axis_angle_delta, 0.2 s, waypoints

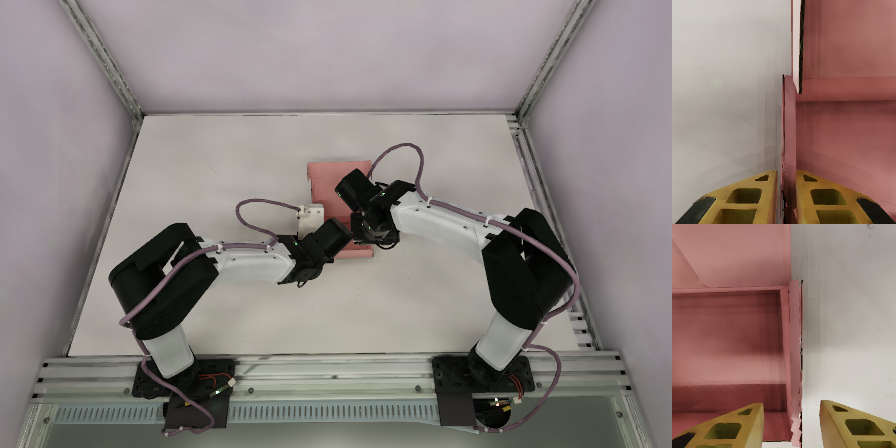R 298 -89 69, 30 0 -95, 0 -100 0, 27. L 306 49 38, 69 1 -72, 1 -100 -1, 6. Camera -112 -3 852, 49 -1 -87, -1 -100 0

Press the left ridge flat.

right position: 0.0 -0.4 -2.2; rotation: -0.43 -0.87 0.23 0.5; gripper: 2.6
left position: 0.0 -0.1 0.0; rotation: -0.35 0.74 0.57 0.4; gripper: 0.4
